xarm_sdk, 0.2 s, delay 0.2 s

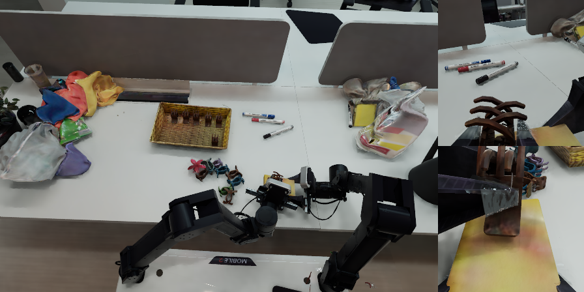R 286 -181 52, 15 93 -33, 99 -17 -3, 60. L 292 -140 101, 96 -28 -3, -28 -96 -8, 19. Camera -113 45 896, 56 2 -83, 5 -100 1
right.set_servo_cartesian([286.4, -181.0, 52.5, -175.5, -70.6, 76.1])
right.set_gripper_position(583)
left.set_servo_cartesian([292.4, -140.1, 101.4, -112.4, -85.0, -83.9])
left.set_gripper_position(187)

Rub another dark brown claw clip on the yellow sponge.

right.set_servo_cartesian([286.6, -180.9, 52.5, -175.3, -70.5, 75.9])
right.set_gripper_position(203)
left.set_servo_cartesian([293.2, -138.8, 89.8, -118.4, -88.4, -77.3])
left.set_gripper_position(139)
